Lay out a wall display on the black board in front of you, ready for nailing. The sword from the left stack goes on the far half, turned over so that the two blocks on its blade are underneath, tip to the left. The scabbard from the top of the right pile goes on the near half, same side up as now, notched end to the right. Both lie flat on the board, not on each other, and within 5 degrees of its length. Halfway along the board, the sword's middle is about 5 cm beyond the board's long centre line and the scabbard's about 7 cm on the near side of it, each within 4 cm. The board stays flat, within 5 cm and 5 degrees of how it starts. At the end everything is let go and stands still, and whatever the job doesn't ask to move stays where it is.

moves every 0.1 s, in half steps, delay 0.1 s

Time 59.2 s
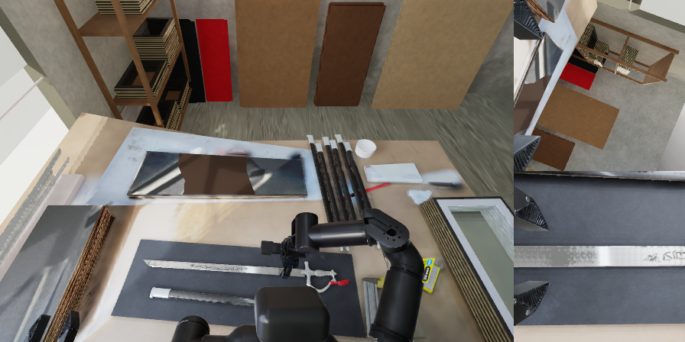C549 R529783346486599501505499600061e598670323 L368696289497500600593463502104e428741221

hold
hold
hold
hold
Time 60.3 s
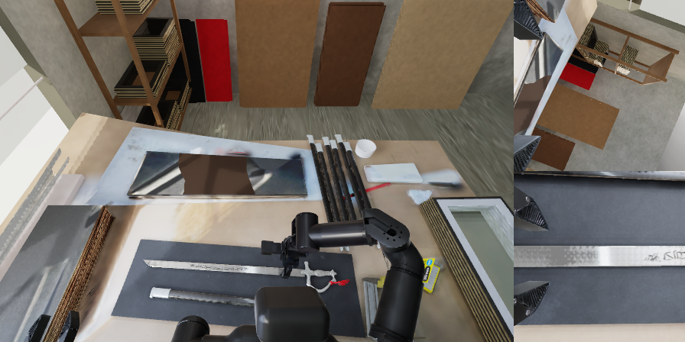C549 R529783346486599501505499600061e598670323 L368696289497500600593463502104e428741221

done
